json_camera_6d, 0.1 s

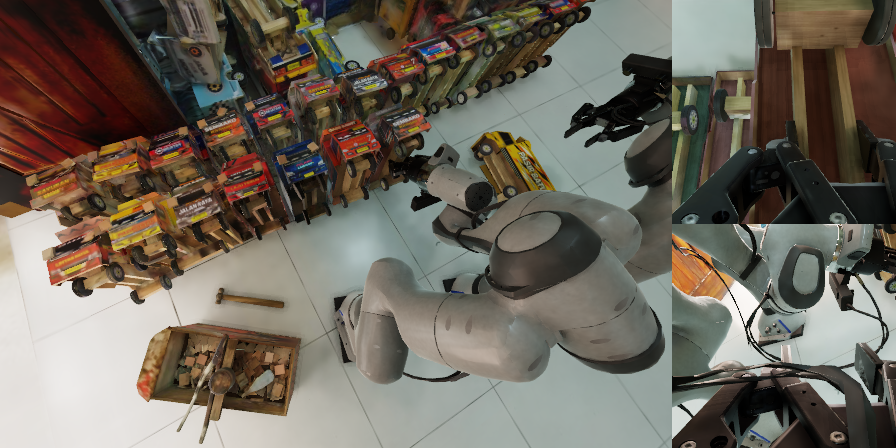R 614 -218 657, -82 56 11, -34 -64 69, 50. L 203 -209 860, -34 -44 83, -92 36 -19, 43. Camera 931, 7 -30 -95
{"right": {"position": [0.614, -0.218, 0.657], "rotation": [-0.456, -0.524, -0.720, -0.342, -0.643, 0.685], "gripper": 0.050}, "left": {"position": [0.203, -0.209, 0.860], "rotation": [0.216, 0.827, 0.519, -0.916, 0.356, -0.186], "gripper": 0.043}}

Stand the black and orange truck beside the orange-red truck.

{"right": {"position": [0.614, -0.218, 0.657], "rotation": [-0.456, -0.524, -0.720, -0.342, -0.643, 0.685], "gripper": 0.050}, "left": {"position": [0.201, -0.210, 0.865], "rotation": [0.221, 0.828, 0.515, -0.916, 0.357, -0.181], "gripper": 0.004}}
